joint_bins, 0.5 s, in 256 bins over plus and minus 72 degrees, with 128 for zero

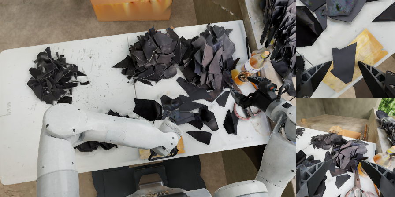R joints -108 -70 138 -115 -6 39 72, 357 -403 175, 76 30 -58, 36 -93 0, 80. L joints 17 -84 24 -104 -144 28 69, 199 -67 19, 0 0 -100, -73 -69 0, 72. Camera 158 -10 987, 24 -4 -97, -16 -99 0

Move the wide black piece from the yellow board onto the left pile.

128 128 128 128 128 128 128 255 128 128 128 128 128 128 128 55
